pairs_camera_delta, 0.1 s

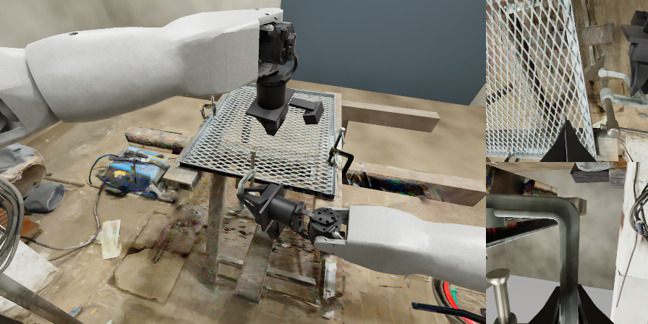R -1 82 605, -81 -26 53, -57 58 -59, 14. L 65 -71 560, 9 60 80, -46 73 -50, 0. Base. Camera 1333, 0 -72 -69

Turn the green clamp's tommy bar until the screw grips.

R: position x=+2 y=-4 z=+5 rotation rx=+0.0 ry=+0.2 rz=+0.1 grip=-14 | L: position x=+3 y=+3 z=+1 rotation rx=-0.1 ry=+0.2 rz=+0.1 | base forward=+0 left=+0 turn_left=+0.0
